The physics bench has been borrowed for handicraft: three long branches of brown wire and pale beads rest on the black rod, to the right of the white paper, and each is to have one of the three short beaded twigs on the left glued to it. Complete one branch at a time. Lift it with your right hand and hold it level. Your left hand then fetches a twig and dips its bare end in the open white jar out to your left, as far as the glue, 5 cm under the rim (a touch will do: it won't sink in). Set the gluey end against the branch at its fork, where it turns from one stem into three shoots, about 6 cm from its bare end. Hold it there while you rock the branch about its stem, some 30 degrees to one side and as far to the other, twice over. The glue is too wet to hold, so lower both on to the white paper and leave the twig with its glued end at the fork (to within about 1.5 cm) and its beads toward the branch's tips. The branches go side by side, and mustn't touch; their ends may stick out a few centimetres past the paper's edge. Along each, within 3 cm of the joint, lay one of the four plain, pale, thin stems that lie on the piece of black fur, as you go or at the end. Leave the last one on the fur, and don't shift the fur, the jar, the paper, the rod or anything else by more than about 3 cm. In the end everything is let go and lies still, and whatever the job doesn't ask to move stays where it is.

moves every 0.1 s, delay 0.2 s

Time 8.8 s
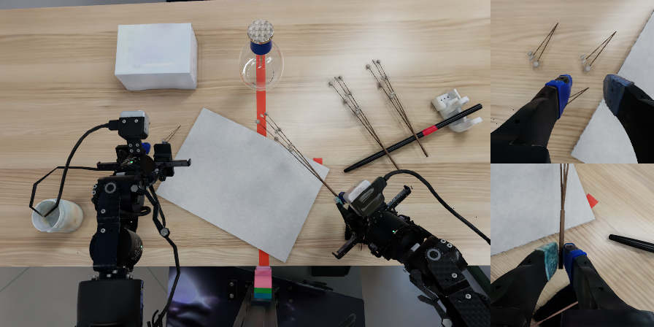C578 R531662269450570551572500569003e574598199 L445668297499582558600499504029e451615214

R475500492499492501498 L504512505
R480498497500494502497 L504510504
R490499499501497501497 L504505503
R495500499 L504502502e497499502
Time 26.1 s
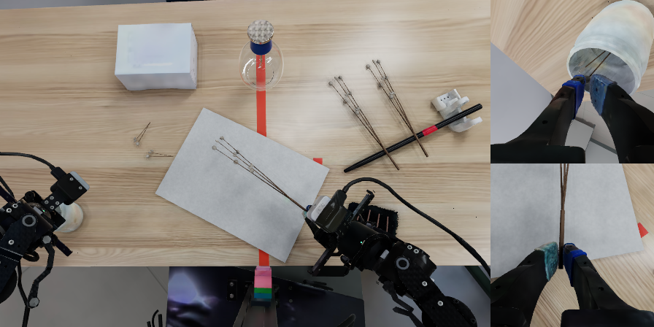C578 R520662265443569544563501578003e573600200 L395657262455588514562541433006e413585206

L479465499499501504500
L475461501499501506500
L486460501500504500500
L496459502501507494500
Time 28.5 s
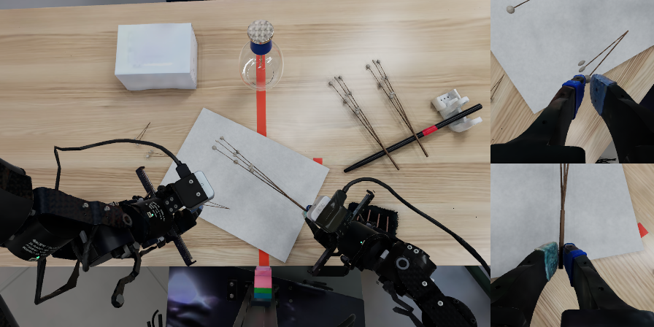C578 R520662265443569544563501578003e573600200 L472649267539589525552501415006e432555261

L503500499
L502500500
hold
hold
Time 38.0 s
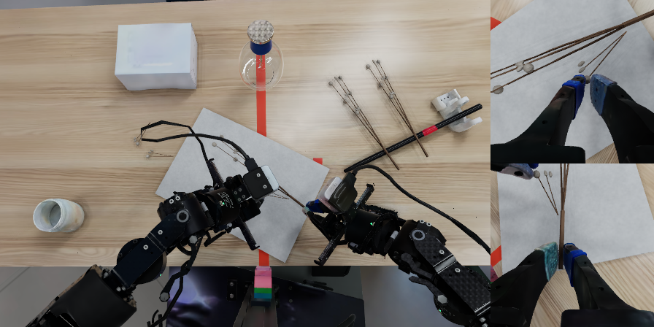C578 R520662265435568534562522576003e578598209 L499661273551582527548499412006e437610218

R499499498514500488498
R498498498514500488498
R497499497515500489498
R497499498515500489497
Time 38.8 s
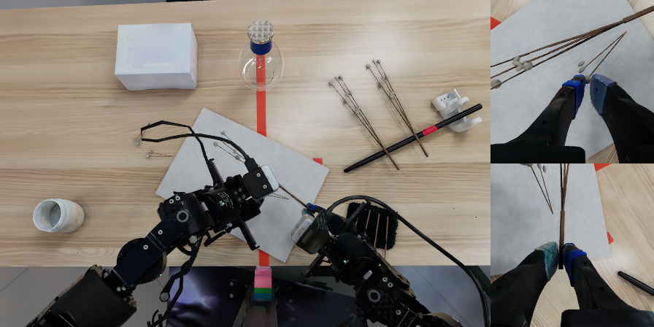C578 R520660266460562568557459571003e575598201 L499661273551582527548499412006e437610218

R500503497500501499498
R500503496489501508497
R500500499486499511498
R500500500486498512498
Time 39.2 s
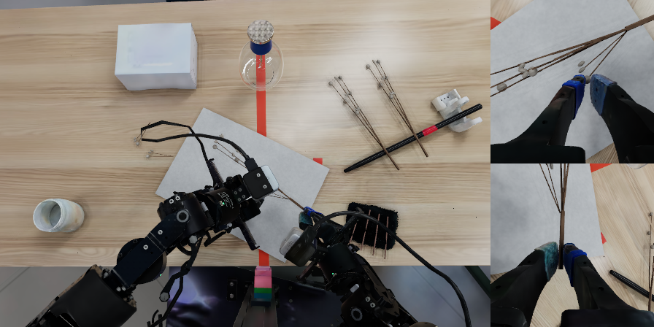C578 R519662265463562569558457570003e574599200 L499662272551582526547499412006e437610218

R501499501486499512498e505497504
R501499500485499512498
R501499500485499512498
R501500500485499512498
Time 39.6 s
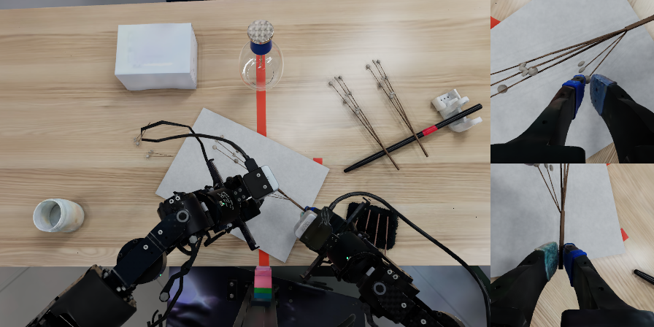C578 R520662265451568554563485576003e576598202 L499661272551582526547499412006e437610218

R500500500485499512498
R500500499485499512498
R501500499485499512498
R501500499485498512498
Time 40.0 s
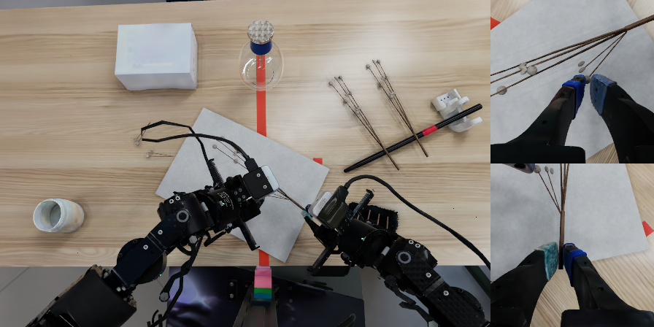C578 R519662265440569540563511576003e577598205 L499661272551582526547499412006e437610218

R501501499485498512498
R504502501486500511498
R503502501486501511498
R502503500486500510498e502500520
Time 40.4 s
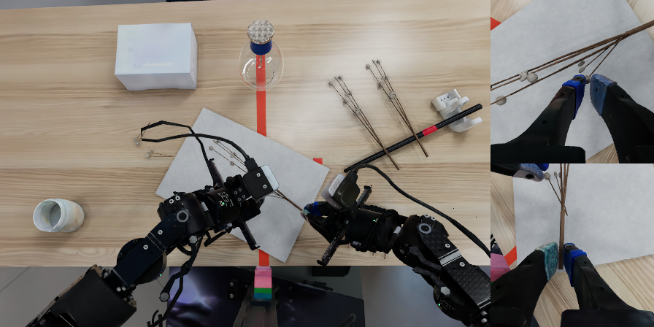C578 R519661264425563522556542571003e577599211 L499661273551582527548499412006e437610218

R502502501498500500498e507495511
R505503501509499490498
R503501499514499488498
R500499498515500488498
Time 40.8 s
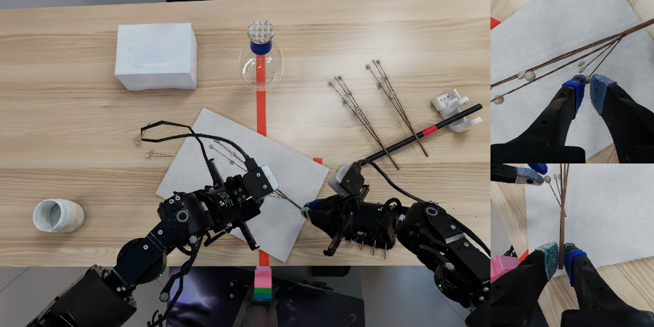C578 R519662265422560518554549568003e578599215 L499661273551582527548499412006e437610218

R500499497515500487498
R500499498515499487498
R500499498514499488498
R500498499515500488498
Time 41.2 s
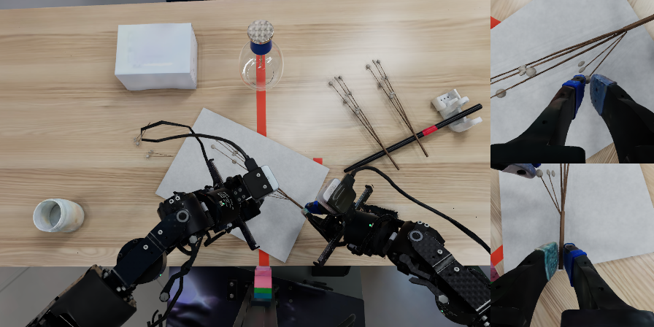C578 R519662265436568535562518577003e579597210 L499661273551582526548499412006e437610218

R499499497508500494498
R498499497
hold
hold
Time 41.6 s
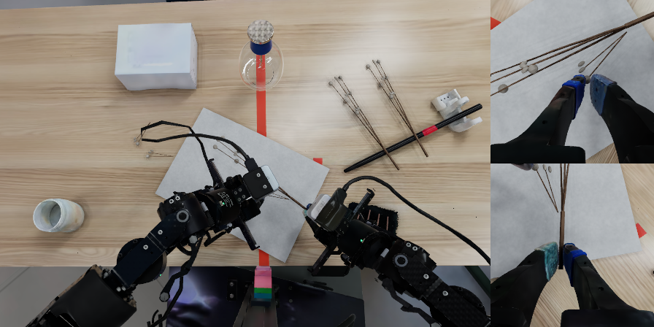C578 R520662265443569544563501578003e579596208 L499661273551582526548499412006e437610218

hold
R500504512500497500498 L499504510500497500500
R500508524501494500498 L498509520500494500500
R501510534501492500498 L499510528500491500500
R502512533501492501498 L500509528500491500500
R503508522501496500498 L502505518501495499500
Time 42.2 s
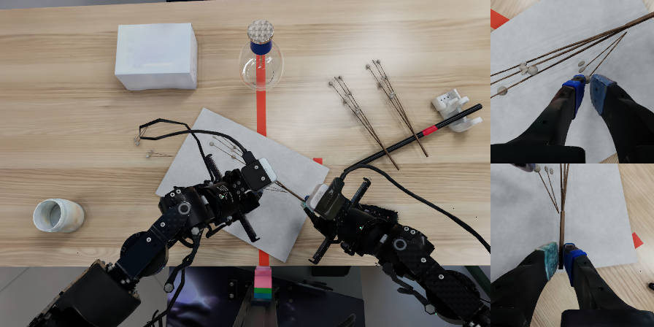C578 R519664272439569539556502583003e577599212 L497665278548582529554499416006e439611220

R503509517500497499498 L502505515501496499500
R500509518500495500498 L500507516500495500500
R500507521501496500498 L500506517500494500500
R502505514501497500498 L501503512501496500500
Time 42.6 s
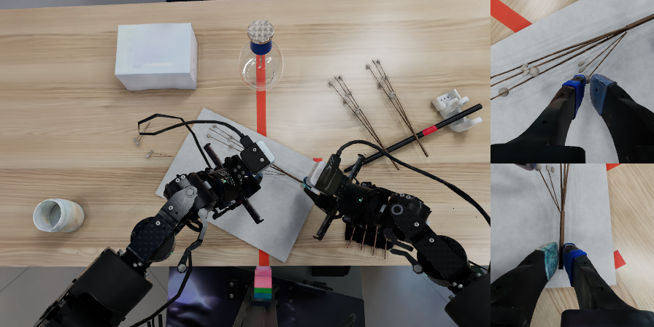C578 R519667279436568536551502586003e574602219 L497667284547582533559498419006e442612223

R501508507 L501505507
R501509506500498500498 L501508505500499500500
R499508506e498499515 L500508504
R500505505e501496512 L501504503500499500500
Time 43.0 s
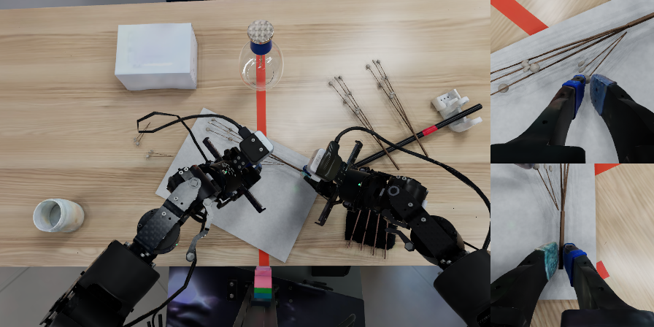C578 R519670284434567534547501588003e571604225 L497669288545582536563499422006e444613225

R502506502 L501504501
R503507501 L502506500
R503508500500500500498 L502508500
R499507501 L502508499
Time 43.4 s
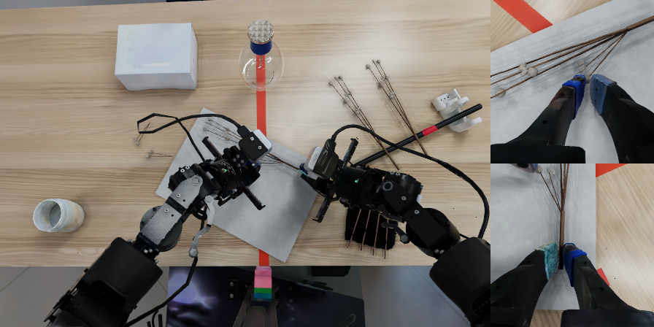C578 R519672285433567533546502589003e570604228 L496671289545582536564499423006e445613226

R500505501 L502505499
R500502501 L501502499
Re502497505
Re502497505
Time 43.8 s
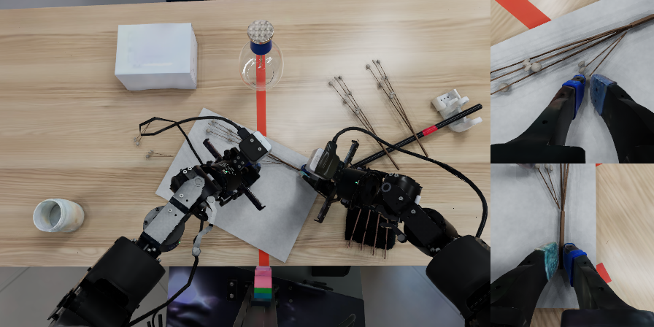C578 R519674286433566534547502588003e569604229 L496674289545582536564499424006e446613227

hold
R504501500
R503501500
hold
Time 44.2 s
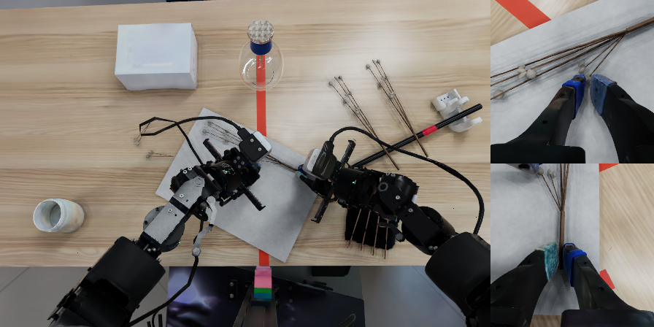C578 R518674285432566533546502589003e569604230 L496674289545582536564499423006e446613227

hold
hold
hold
hold
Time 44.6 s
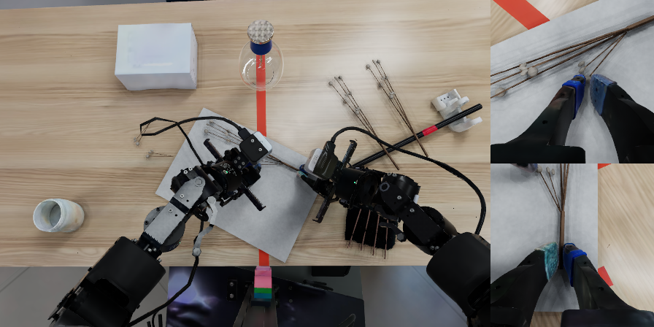C578 R519674286433566533546502589003e569604230 L496674289545582536564499423006e446613227

R500500500500500500514 L500500500500500500514
R500500500500500500511 L500500500500500500509
R500500500500500500506
hold
hold
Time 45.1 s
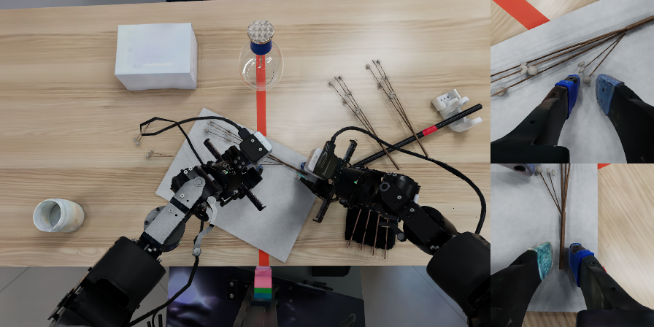C578 R518674286433566533546502589013e570604230 L496674289545582536564499423016e446613227

hold
R500492500 L500492500
R500484500 L500485500
R501484494500507500500 L486478502
R503488488499514500500 L468479503
R505491479497519500500 L447479505500498501513
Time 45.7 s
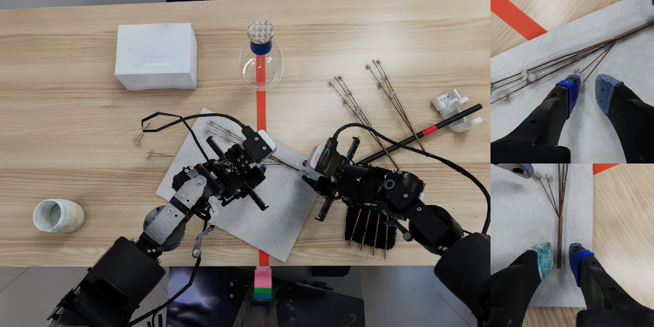C578 R520671286434567535548501588013e572602229 L498669289546581536563499422015e445612226

R506488479497522500500 L436480504500497501513
R508488478497523500500 L427490505500497503507
R508489477497523501500 L427499504499498503500
R508492475496523501500 L427504504499497502500
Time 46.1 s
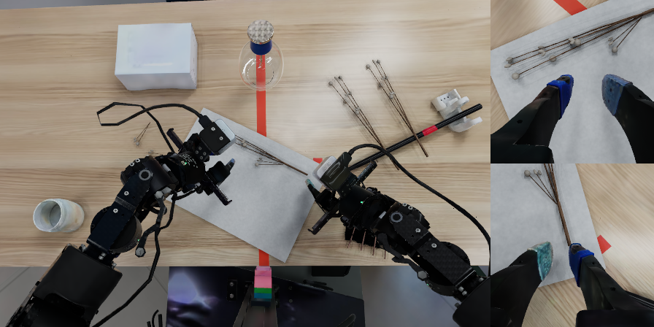C578 R524667280449569551572503569013e577600218 L479661291547580537564498423027e433608223

R509493474496523500500 L426505504500497502500
R510494474497524500500 L433504503499497503500e477475505
R510496474497524500500 L439503504499497503500e481476509
R509496474497524501500 L452502505
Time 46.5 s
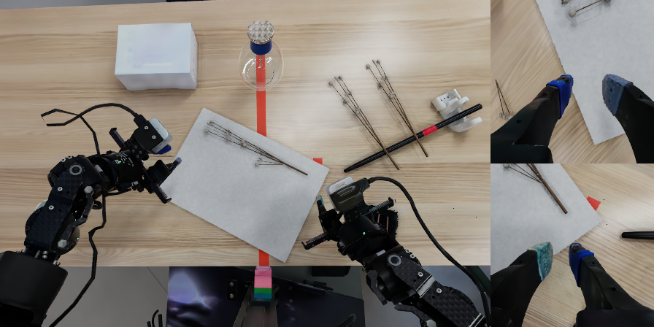C578 R531664269473573563593503536013e578597205 L451662291545581538566498425027e423599222

R508496474497524501500e480501464 L460505506500498503500
R510496474497525500500e474501461 L481509505
R511497473496526501500 L493512504
R511497475497523500500 L503507503e500497509
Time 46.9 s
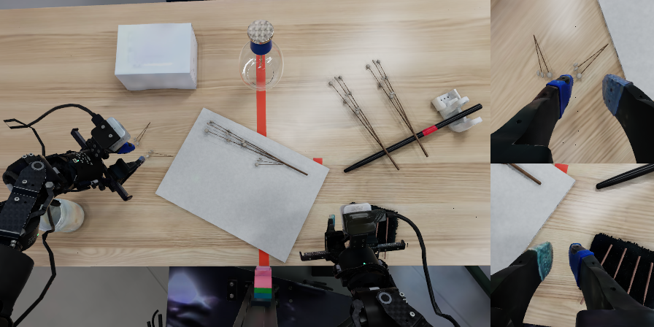C578 R536663261494575566600503506013e573597195 L437664292544582538567499426027e420595225

R510497478498521500500e464496467 L504502501e497493507
R509498481498518500500 L499498501
R508500483497516501500 L494496503
R506505492499510500500 L496498501
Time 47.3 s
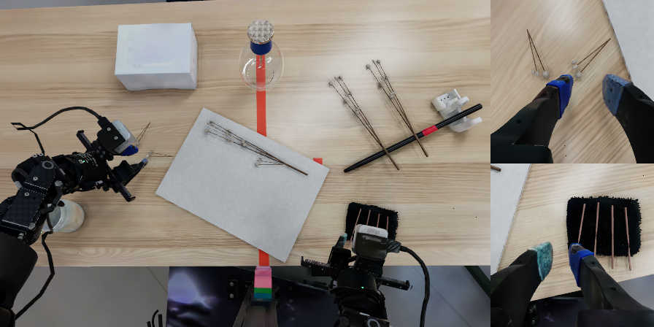C578 R541662250516578561596502472013e561596182 L437667293544582537566498425027e420594228

R503510498499505500500e476503493 L496498501
R503508499e483502495 L498499500e496493504
R501503498 Le497494504
R501501498 L498499500
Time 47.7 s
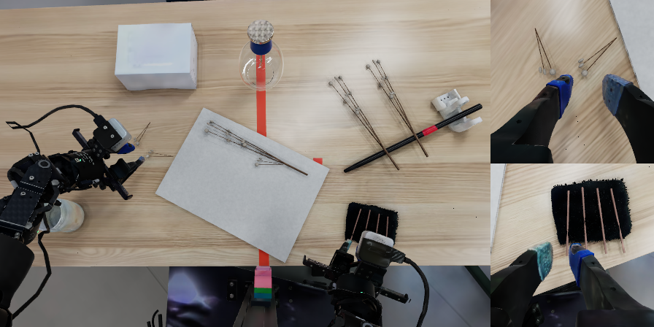C578 R542664249522578558593502463013e554596178 L437666293544582538567498426027e419594228

hold
hold
hold
hold
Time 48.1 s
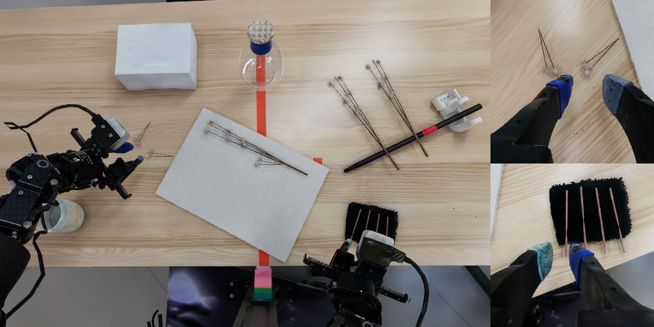C578 R543664249522578558593501463013e553596178 L436666293543582538567499426027e419593229

hold
hold
hold
R500509499
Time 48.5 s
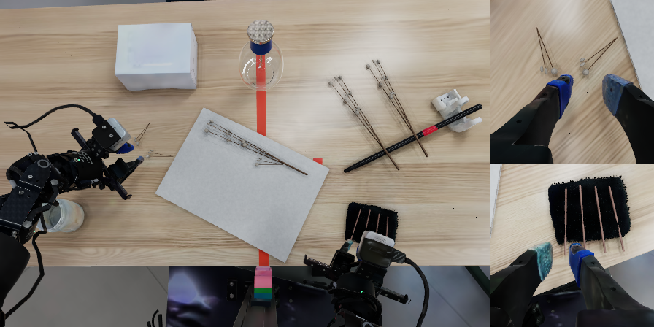C578 R543664249522578558593501463013e552596177 L436666293543582537567499426027e419592229

R500515499
R500516498
R500508502e483502498
R500507502e482502498
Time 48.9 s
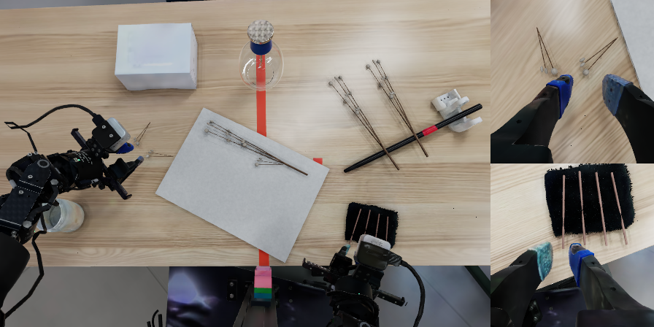C578 R543668247522579557593501463013e551596177 L436666293543582538567499426027e419592229

R501508501
R502508501
R501505503
R501504505
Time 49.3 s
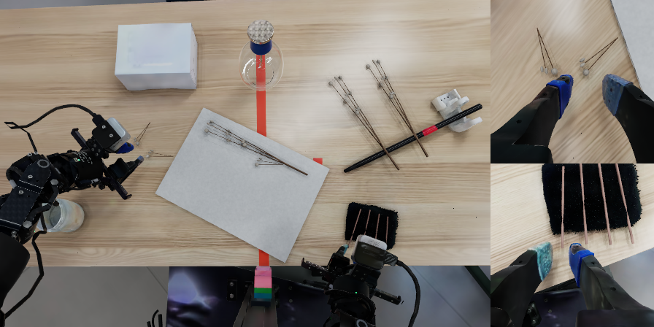C578 R543672247522580556593500463013e546598177 L436666293543582538567499426027e419592229

R501506504
R501506505
R500504504
R500500504501499500495
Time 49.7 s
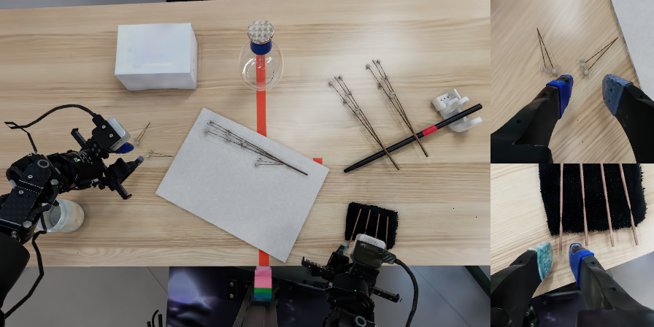C578 R543674247522579557593501463013e546599178 L436666293543582538567499426027e419592229

R500499504501499500495
R501499503501500500494
R500498504501500500495
R501499503
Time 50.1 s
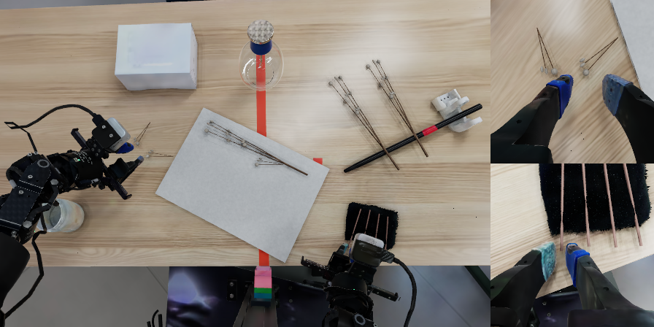C578 R543675248522580557593501464003e546599179 L436666293543582538567499426027e419592229

R500499503
hold
hold
hold
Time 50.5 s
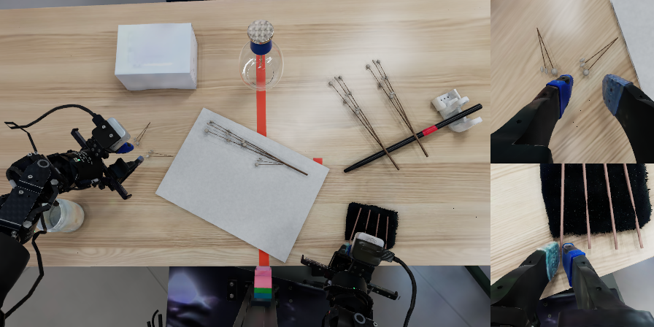C578 R543675248522579557593501463001e546599179 L436666293543582538567499426027e419592229

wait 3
R500492500
R500485500
R498484505500494500500
R495487509499488500500
R492486516500482499500e514499503
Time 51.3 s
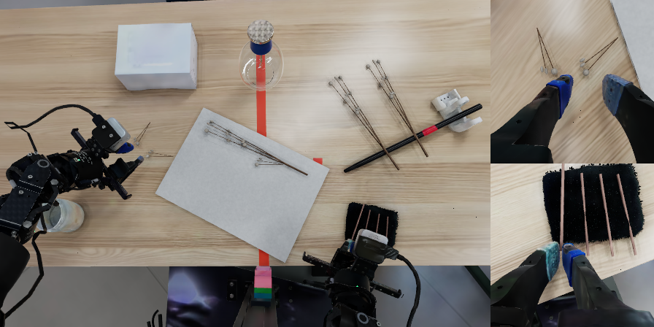C578 R543671250521579558594501465001e548599179 L436666293543582538567499426027e419592229

R488485520500478500500e516501506
R489488522499477500500
R492490525500477499500
R490494524500477499500
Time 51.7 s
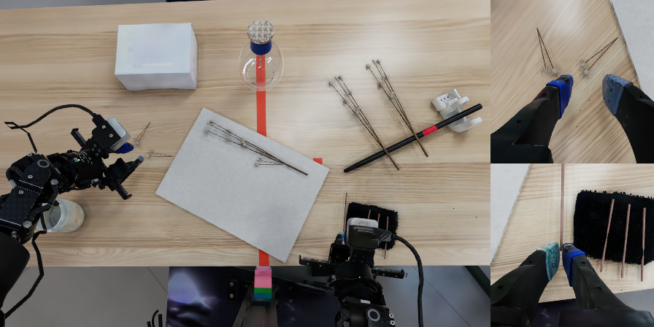C578 R538666256503580559600501494001e555599182 L436666293543582538567499426027e419592229

R489497522500476499500
R489499521499476499500
R491502520498477499500
R490502521499477499500
